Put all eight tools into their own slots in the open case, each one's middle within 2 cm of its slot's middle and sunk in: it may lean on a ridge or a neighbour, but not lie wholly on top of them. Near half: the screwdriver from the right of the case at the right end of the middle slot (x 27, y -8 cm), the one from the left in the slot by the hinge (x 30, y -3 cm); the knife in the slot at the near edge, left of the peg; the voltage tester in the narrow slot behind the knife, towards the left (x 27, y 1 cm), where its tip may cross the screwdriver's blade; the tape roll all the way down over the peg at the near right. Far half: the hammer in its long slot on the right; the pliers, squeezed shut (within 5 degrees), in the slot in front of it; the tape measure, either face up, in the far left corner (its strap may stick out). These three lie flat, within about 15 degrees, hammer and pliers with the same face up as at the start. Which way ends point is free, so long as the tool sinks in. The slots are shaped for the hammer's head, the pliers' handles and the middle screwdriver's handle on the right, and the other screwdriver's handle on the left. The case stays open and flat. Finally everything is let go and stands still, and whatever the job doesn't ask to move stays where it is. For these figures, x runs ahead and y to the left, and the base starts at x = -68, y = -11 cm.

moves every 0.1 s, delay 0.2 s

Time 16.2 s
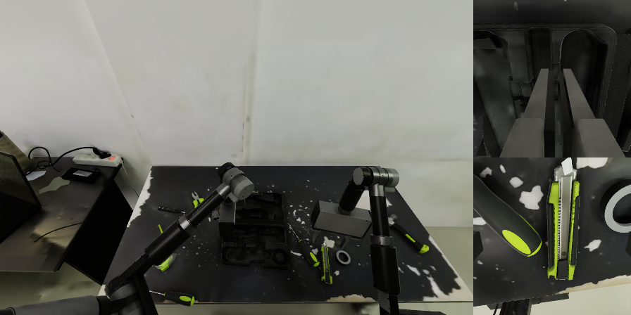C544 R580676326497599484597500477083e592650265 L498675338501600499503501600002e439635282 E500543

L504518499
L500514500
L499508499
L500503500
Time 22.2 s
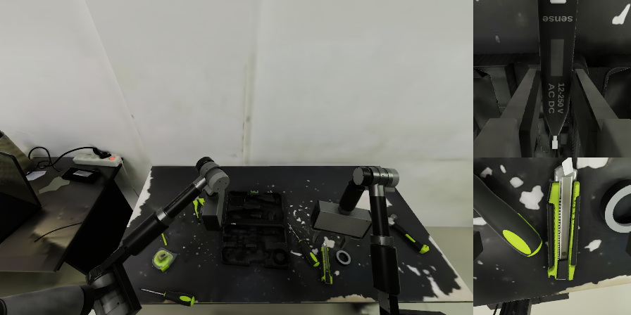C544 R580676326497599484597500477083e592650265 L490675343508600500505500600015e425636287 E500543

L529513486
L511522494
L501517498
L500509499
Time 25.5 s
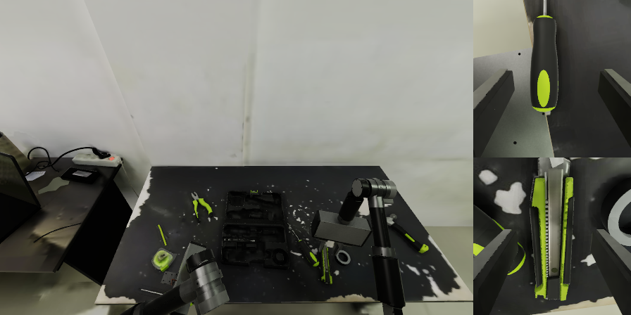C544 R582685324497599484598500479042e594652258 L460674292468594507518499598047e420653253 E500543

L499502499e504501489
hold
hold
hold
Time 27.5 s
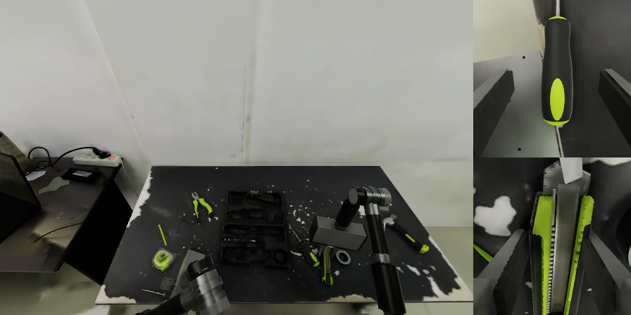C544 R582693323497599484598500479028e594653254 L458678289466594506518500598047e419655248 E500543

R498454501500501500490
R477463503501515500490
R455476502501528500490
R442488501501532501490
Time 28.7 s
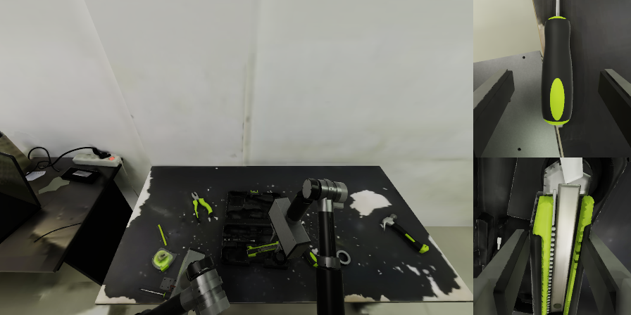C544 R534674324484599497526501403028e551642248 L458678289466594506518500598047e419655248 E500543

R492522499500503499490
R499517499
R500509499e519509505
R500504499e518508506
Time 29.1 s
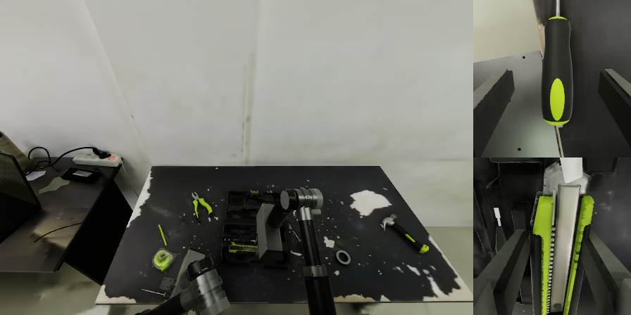C544 R519680323483598501500501400028e552643244 L458678289466594506518500598047e419655248 E500543

R502501501
hold
hold
hold
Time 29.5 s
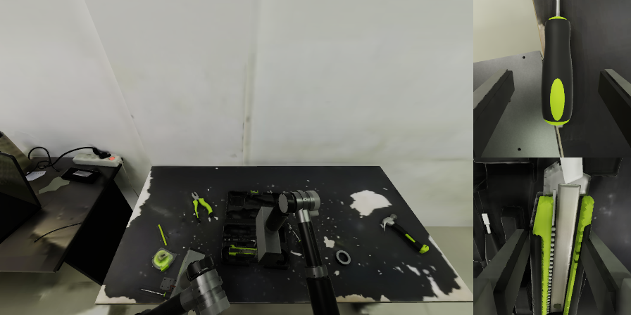C544 R519683323483598501499500400028e556646245 L458678289466594506518500598047e418655247 E500543

R501504501500498500490 L500508501
R502509502500496500490 L500516501501500499500
R502509502e522508508 L499522501e497503481
R501509501e525509510 L499526500e501503476
R502505501501499500514 L500523498
R502501500500499500511 L500518499
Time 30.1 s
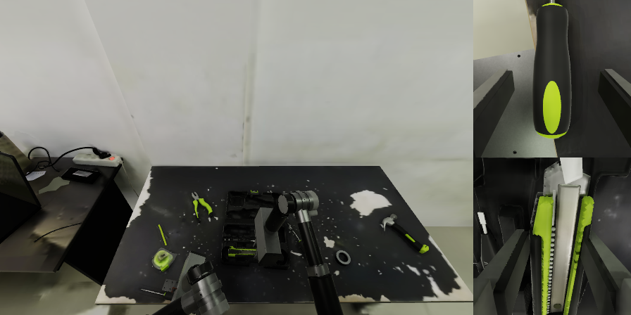C544 R519685323482598500503501400028e561647247 L458686290467594507518499598047e417656243 E500543

Re510502506 L499509500500499500467
Re510502506 L499502499500499501467e504500492
L500500499500500500487e505500493
L500500499500500500487
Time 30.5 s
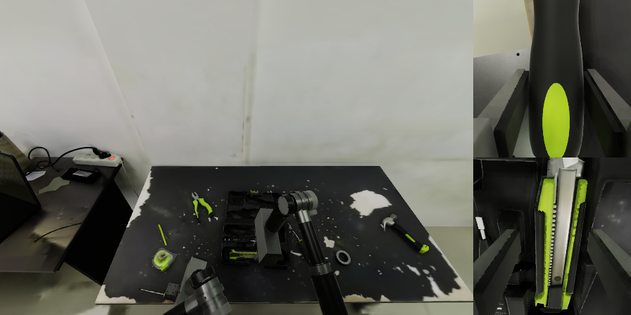C544 R519686323482598500504501400038e565649249 L458692290466594507518499598028e416656239 E500543

L500500500500500500487
R500491500
R500483500
R507471501500492499500 L500491500
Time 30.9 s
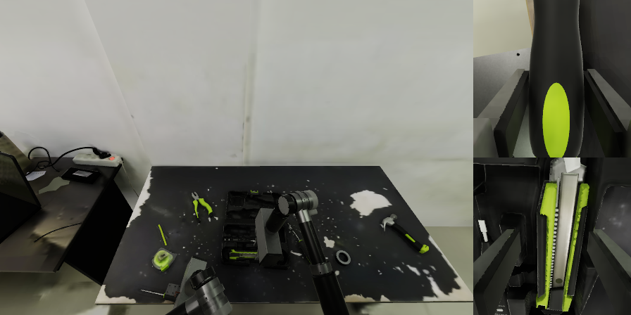C544 R519686323482598500504501400038e566649250 L458692290466594507517499598028e417656238 E500543

R514460501501483498500e520497536 L500483500e513498494
R528475502502468497500e540500540 L502467503500504500490e520496499
R542494504503456496500 L504454503499506500490
R545499504503454496504 L514466517500524499490
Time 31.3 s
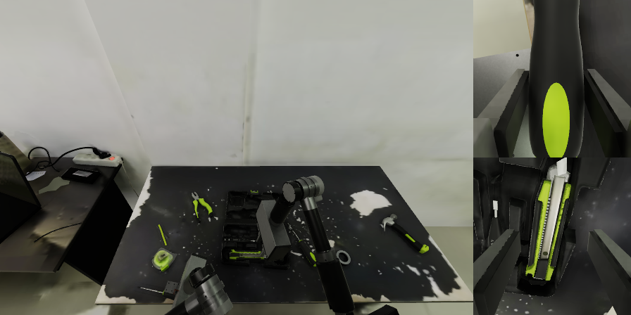C544 R522675322483598497517500401038e568648258 L458689290467594507518499598028e419656237 E500543

R545500502503454496500 L524482531501543499490
R546500503504454496500 L524491534502547500490e494498516
R546501502504453497500 L523498533501547500490
R545500502504453498505 L524500531500547501490
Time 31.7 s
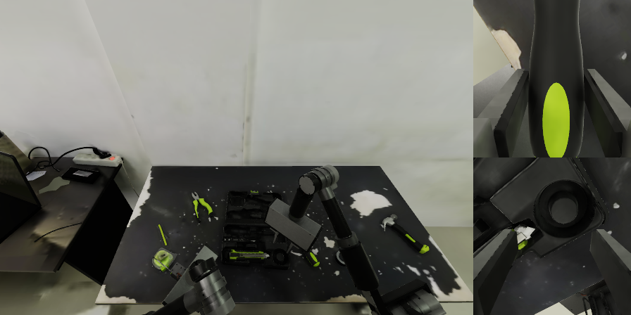C544 R541673323493600493583501444042e593647271 L465675299473594521561500580028e421654248 E500543

R547500503505454498505 L523499532501547500490e482498519
R544505502504458499500 L524499531500547500490
R539509501504462500500e550491491 L522498532501546501490
R523513500502478500500e528497488 L522498533501546500490e483493525
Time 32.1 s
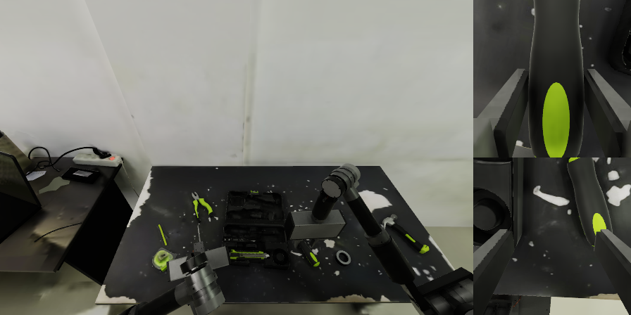C544 R560673324499600497599501514046e616644275 L477675312494594533599500517028e415653254 E500543

R510517500500494499500 L521498534501547500490e489492520
R503510499 L522499533500546500490
R501502499 L522498533501546500490
L521498533501546500490e497478540
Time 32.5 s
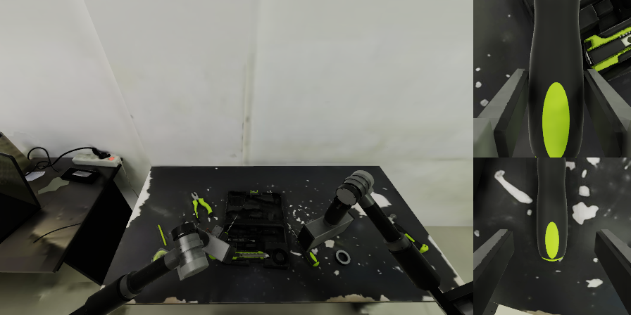C544 R568678325500600501591500542046e628643272 L488675325519594528584499445028e407650267 E500543

L520498534501546501490e508475539
L521500532500542500490
L519502530500539500490
L511510520501523501490
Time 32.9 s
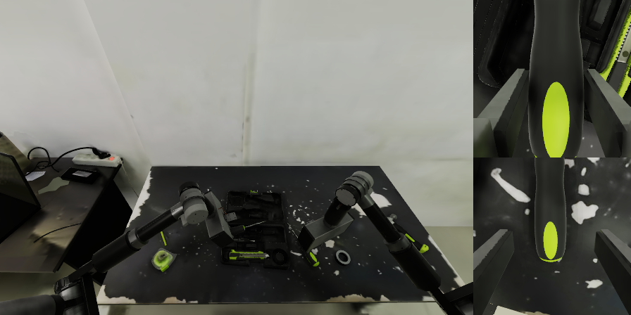C544 R568678324500600501591500542046e628643272 L496676336532594511533500406028e404641284 E500543

L504519510501508501490e509499500
L501517501500503500490e508507491
L501509500
L501503499
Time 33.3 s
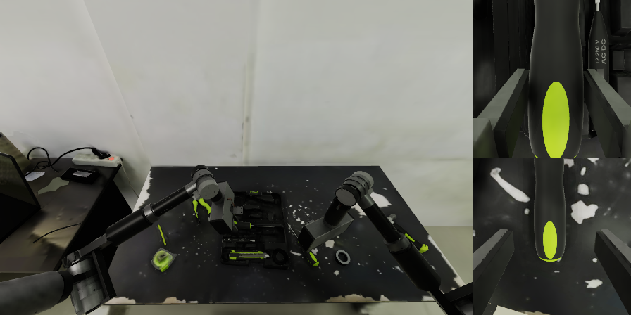C544 R568678324500600501591500542046e628643272 L502681345534594499495501400028e408633295 E500543

hold
hold
hold
R499507500 L501505500
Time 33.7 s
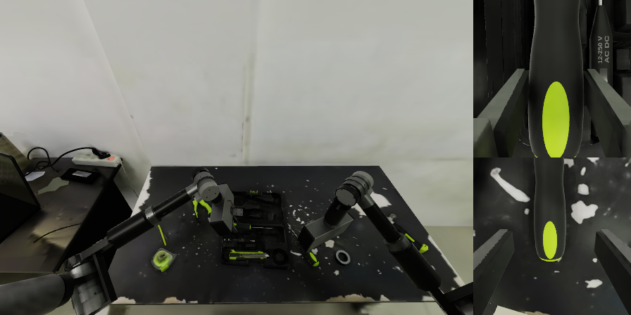C544 R568678324500600501591500542046e628643272 L502682345534594499495500400028e408634293 E500543

R498515499501499500500 L501509500
R499522498 L501509499
R499526499 L501509499
R500522499 L500505499500500500514
R501517498 L499501500500500500511
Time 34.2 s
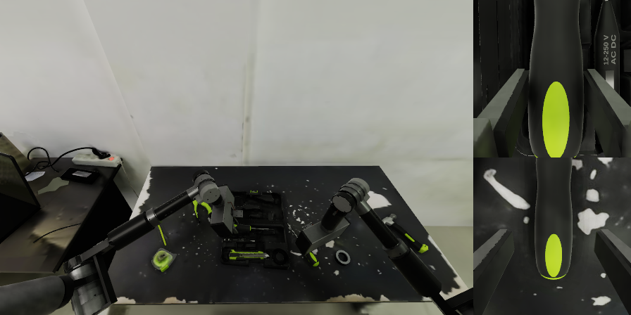C544 R567685325500600502590499543046e629644269 L502685345534594499496500400028e408635293 E500543

R500509499500500500468 L500499500e505502496
R500502499500500500468 Le505502496
R500500500500500500487
R500500500500500500487
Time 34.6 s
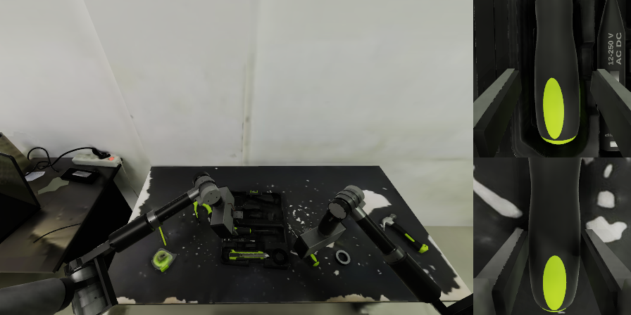C544 R567691324500600502591499543028e629645266 L502686345534594499496501400039e409635291 E500543

R500500500500500500487
L500494500
L500487500
R500491500 L497473503500502500500
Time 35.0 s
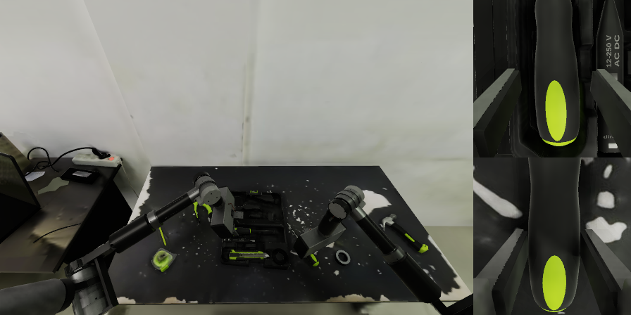C544 R567691325500600502590499543028e629645266 L502686345534594499496501400039e409635292 E500543

R500483500 L495461505500504501500
R499467501500498500490 L478473519501517503512
R497453502500497500490 L462488530502530505512
R478464513502479502490 L453494536502531506515
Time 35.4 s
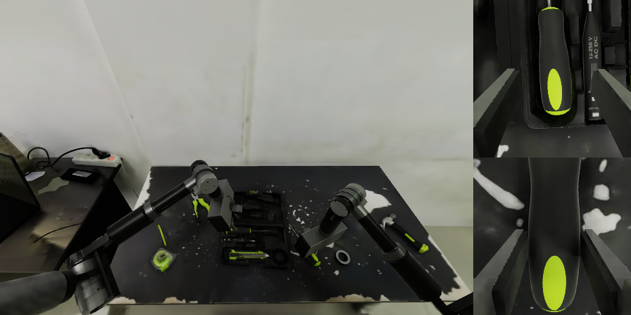C544 R568687324500600501590499543028e629644269 L500675346533594495487500401043e409631297 E500543

R460479522504461503490 L453497535502531505512
R454489523504455503490 L454498535504532505514
R453496524503454503490 L454498536505532505512
R456500523502457503490e479485529 L461504531504527504511
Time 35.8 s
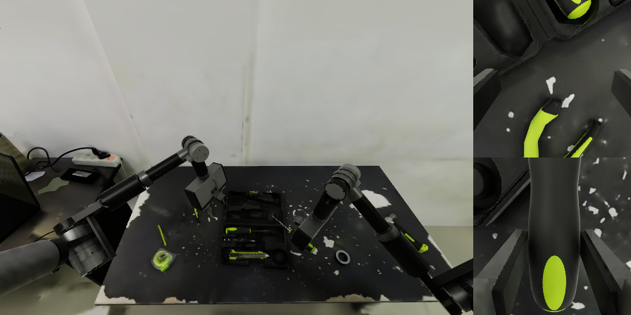C544 R556674329496600504565500576028e624639281 L481673360521597485441501420067e403617310 E500543

R459502521502460503490e479487524 L467510525503522503508e500489506
R476512512501477502490 L482512513502512502500e504501499
R492521504500493501490 L496514503
R498517500 L500508500
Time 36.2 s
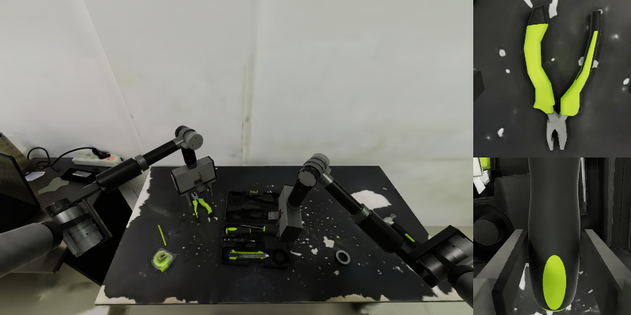C544 R539674337490599503512499599028e617633293 L466675371510598485415501447082e401608315 E500543

R500509500
R501504500
hold
hold
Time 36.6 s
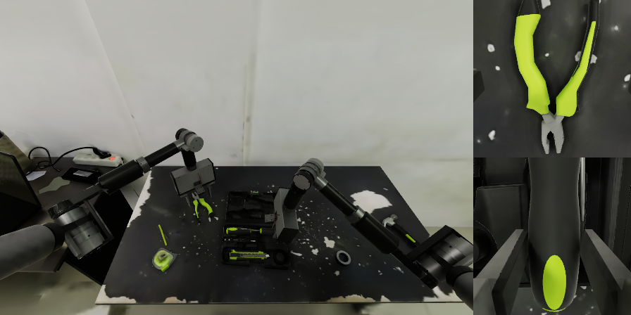C544 R537681339489599502506499600028e616634292 L465679372509598485414500448082e402609315 E500543

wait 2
R498505500 L501508499
R497511499 L502516498500502500500
R500513499 L502524497
R501512499 L502528498
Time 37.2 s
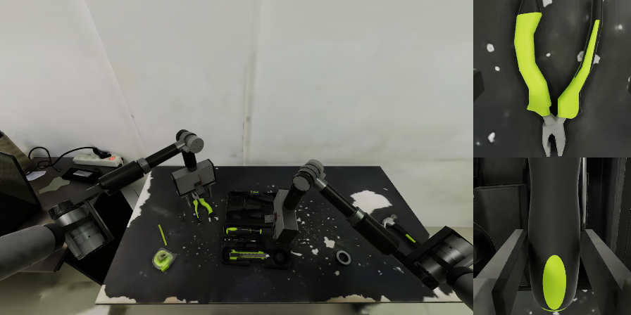C544 R537681339489599502505498600028e616634292 L465680372509599485414500448082e402609315 E500543

R504506499 L501524498
R506501499 L500519498e508510493
R503500500500500500514 L500510499500500500460e506507495
R501500500500500500511 L501502499500500500460
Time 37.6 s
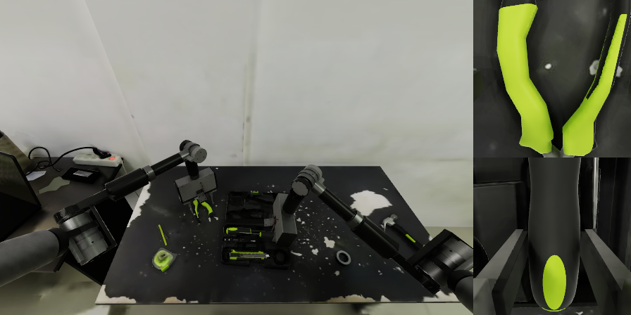C544 R537686339489599502505498600028e617635290 L465691372508599485413500450082e404612313 E500543

L500499500500500500484
L500500500500500500488
L500500500500500500488
L499500500500500500488
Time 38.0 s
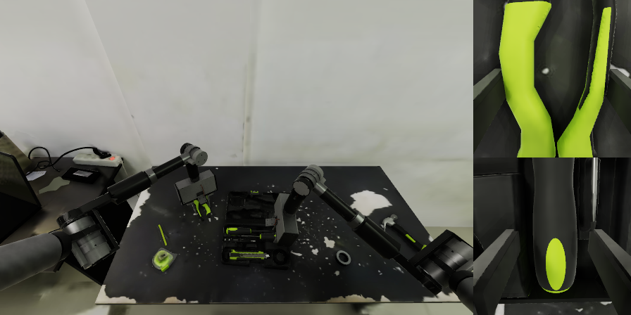C544 R538686339489599502506499600039e617635290 L465693371508599485413500450053e406614312 E500543

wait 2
R500493500
R500486500
R503471500 L500491500
R507459499500499501500 L500483500
R527472493501496504506 L502467500500499500490
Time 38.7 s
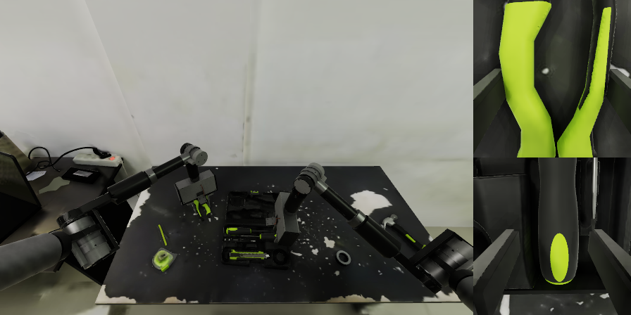C544 R538682338489599501505499600039e619635290 L466693371508599485413500450053e405614312 E500543

R548488488501494506506 L504452501500498500490
R557497484500493505508 L527464498501485500490
R558500484500493505506 L550480494501473500490
R559501484499493506507 L560492489500470499490
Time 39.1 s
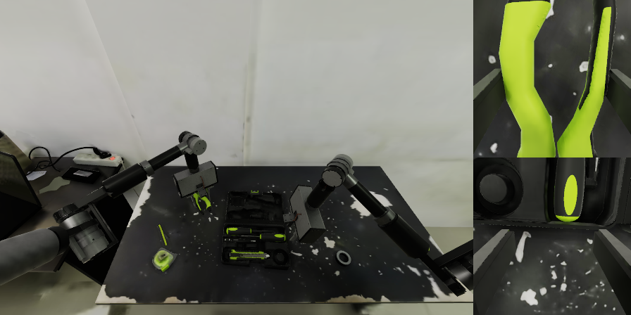C544 R549672335484599501499499600044e629633288 L467680370508598485414499449053e404611313 E500543

R560501484499493506506 L563498489500468499490
R561501484499494505507e545489456 L564499488499468499490
R559501483498494505506e540487457 L565499488500468499490
R552506485498494504506 L559502488500470500490
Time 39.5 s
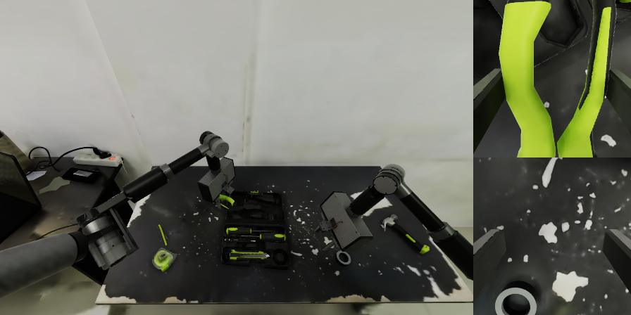C544 R573672328474597498486499599056e652630272 L490675368514599491447500415053e418613311 E500543

R546510487499495503505 L554503490500473500490e534489495
R526514493 L533512493500484500490e517491500
R508516497 L510522498500496500490
R501509498 L502517499
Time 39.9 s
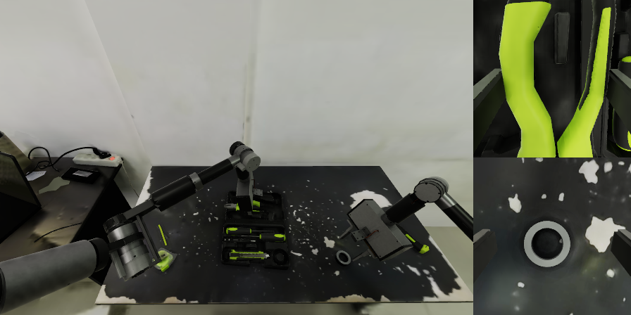C544 R596674322468594494476498597066e667624255 L517677363517598499493500400053e436612307 E500543

R500502499 L500509499
L500504499
hold
hold
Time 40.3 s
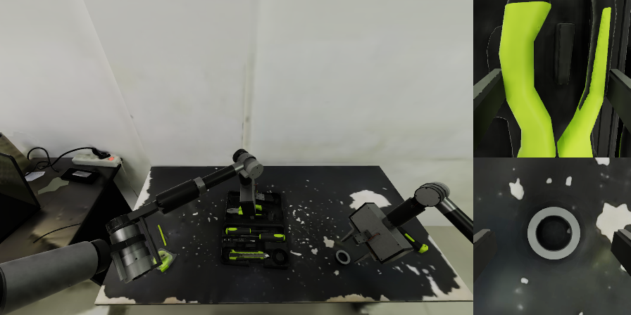C544 R597678321468594493476499597066e668624253 L518683363517599499496500400053e437612306 E500543

hold
R498507500 L502502501
R497515499499500501500 L505506501500502500490
R497522498 L503503500
R498526499
R499523499
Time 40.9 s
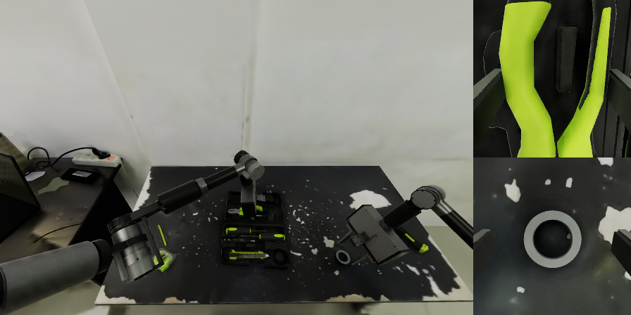C544 R596682321467594493476499597066e667625252 L519685363517599499494500400053e438611306 E500543

R500518499
R500509499500500500466 Le498496504
R500502499500500500466 Le498496504
R500499500500500500487
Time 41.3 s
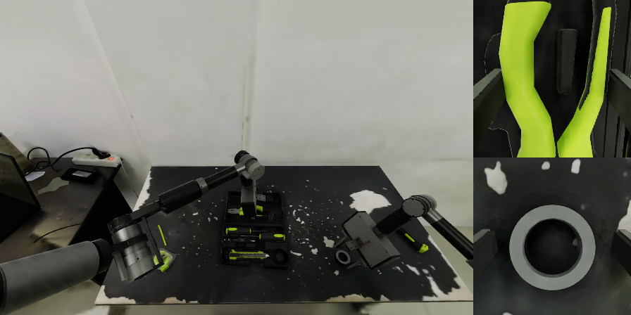C544 R596691321467594493476499597056e666627251 L519685363517598499494500400053e438611306 E500543

R500499500500500500487
R500500500500500500487
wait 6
R500491500 L499502502
R500483500 L498505503500499500490
R496467500 L498505502
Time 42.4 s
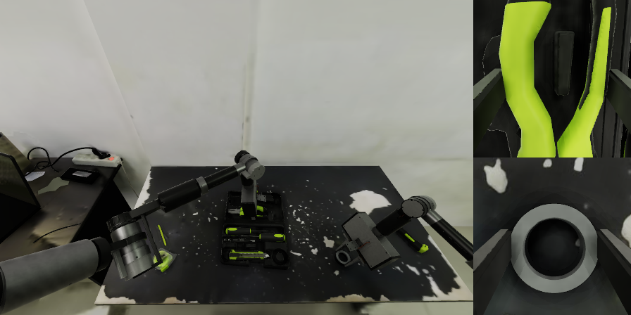C544 R596691321467594492476499597046e666627251 L519685363517598499494500400053e438610307 E500543

R492453502 L499505500
R468467502 L500503500500500500514
R446485502 L500501500500500500511
R437494500
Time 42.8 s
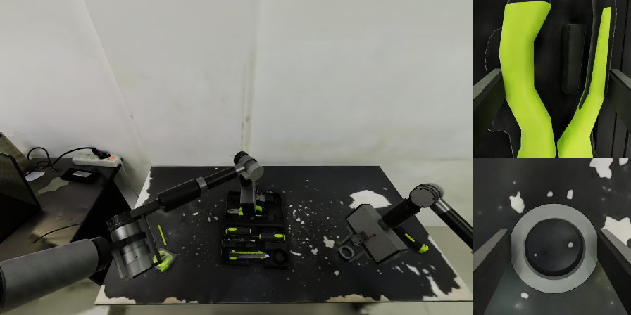C544 R592677321467594492477500597046e665627255 L519687364517599499495500400056e438610307 E500543

R434498500
R433498500 L500492500
R433497500 L500484500
R437500499e452516521 L498468498
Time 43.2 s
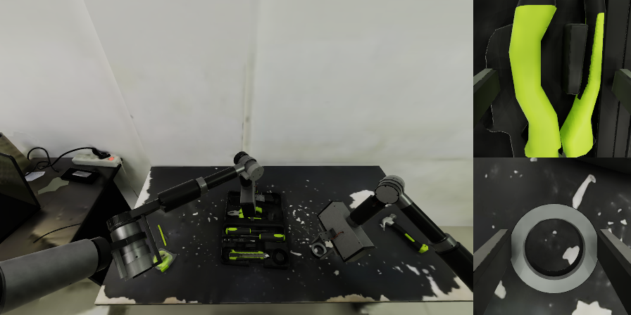C544 R566675321467594492477500597046e650634267 L519686364517598499495500400064e438610307 E500543

R441502499e453514517 L495455497
R465512499 L475468487500503498500
R486521499 L454486476500506497500
R497516500 L445499471500505497505
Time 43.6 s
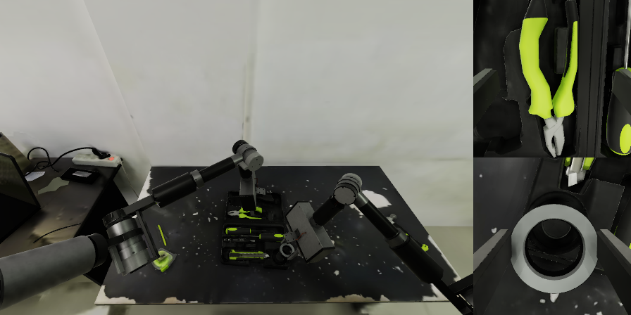C544 R543675320467594493476499597046e633639276 L518674363517598499494500400064e435609309 E500543

R500509498 L444502470500505497505
R500504499 L445501469499506496505
L444501470499505497500
L443503471500505498500
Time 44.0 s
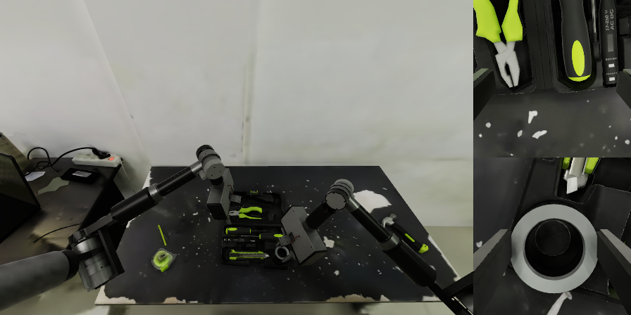C544 R540682321467594493476499597046e631641275 L494670350523597497485501401069e408624303 E500543

L445502470500506497500e451521468
L444502470499505497506e452517466
L444501469498504497506
L442502470499505498500
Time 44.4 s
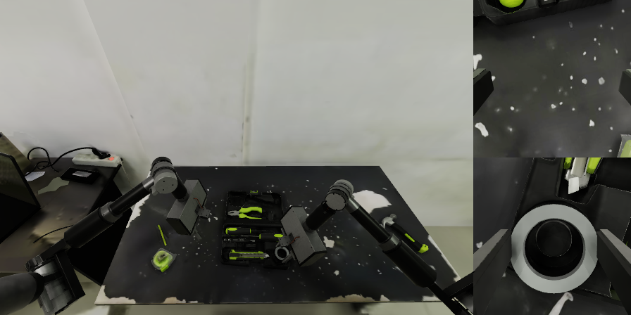C544 R540682320467594493476499597045e631641274 L470670337527596494476501403073e385633291 E500543

L444502469499505497500
L449505472499504497505
L453509476499504498505
L473514486
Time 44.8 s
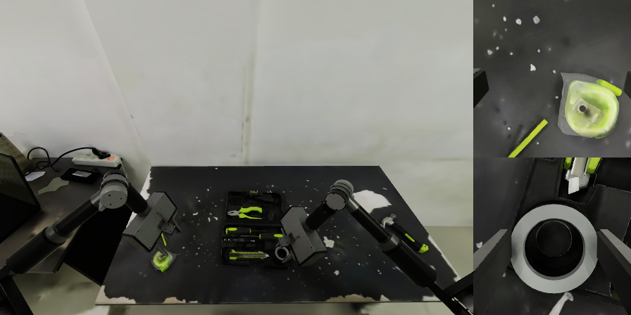C544 R540682320467594493476499597045e631641274 L447671323531595490469501405078e363634278 E500543

L484519496e472478499
L497511498e492493500
L498503499
hold
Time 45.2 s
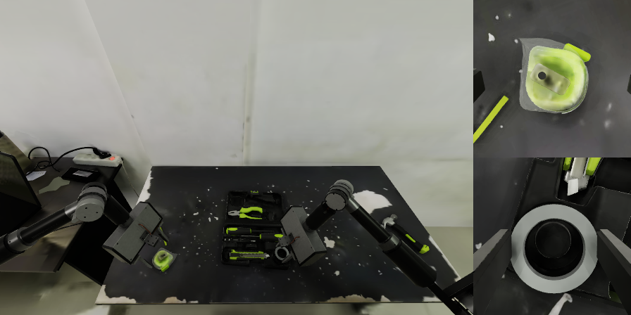C544 R540682320467594493476499597045e631641274 L438676318533594489466500406081e345625273 E500543

hold
R499503500 L500507500
R498507499 L500514501500502501500
R499509499 L500521501
R500509499 L500526500
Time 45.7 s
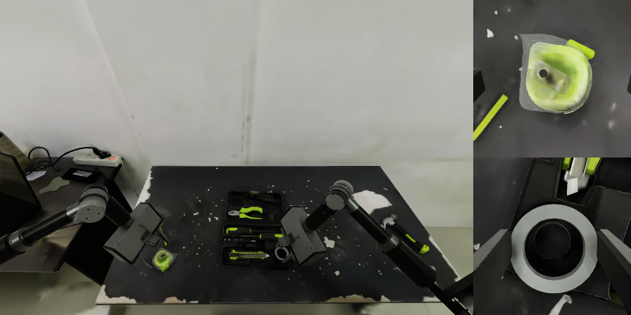C544 R540683320467594493476499597045e631641274 L437679319532594489465500406081e345625273 E500543

R500505499500500500514 L500523499
R500501499500500500511 L500518499
L500509499500500500463
L500502499499500500463
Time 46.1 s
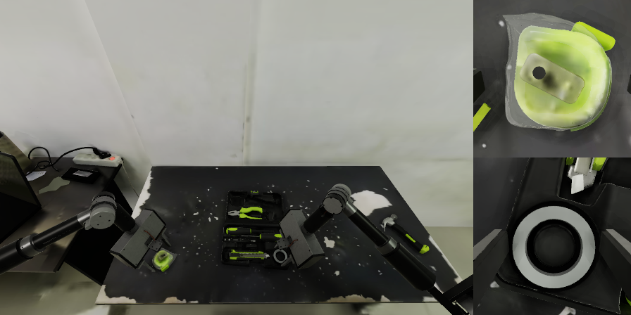C544 R539686320467594493476499597052e631642273 L437687319531594488464500407081e346627271 E500543

L500500500500500500488
L500499500500500500488
L500499500500500500488
R500492500
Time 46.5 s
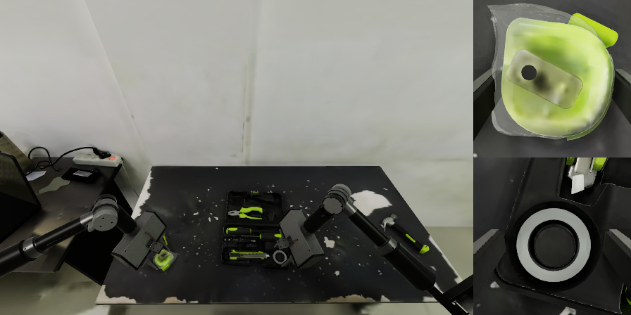C544 R539686320467594493476499597056e631641273 L437690319531594488464500407058e346628271 E500543

R500485500
R505472502500501500500
R509459504500503500500
R531473510501509498500 L500492500
R551490514502515496500 L500484500
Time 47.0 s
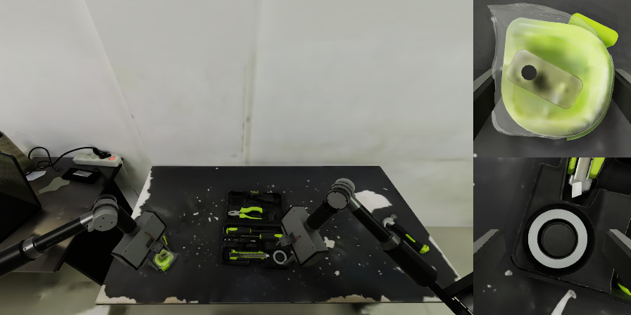C544 R541678320467594492477500597056e632640274 L437690319531594488464500407058e346628271 E500543

R559497514501517495500 L502468501500499499490
R560500514500516495500 L503455503500498499490
R559500514500516495500 L519465521501485500490
R559501514499517495500 L535480536501471500490
